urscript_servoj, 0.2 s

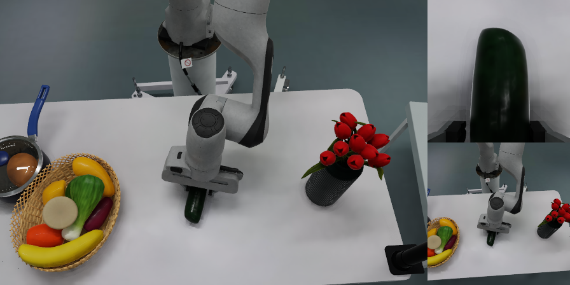R joints 56 44 -30 -116 37 160 37, 567 231 28, 19 -4 -98, 13 -99 6, 53. Camera 894 368 967, -45 -13 -88, -30 96 1
servoj([0.9728, 0.7613, -0.5190, -2.0200, 0.6526, 2.7843, 0.6507])
rq_move(81)

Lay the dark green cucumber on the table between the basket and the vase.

servoj([1.0062, 0.7120, -0.5555, -2.0517, 0.6264, 2.7616, 0.6673])
rq_move(77)
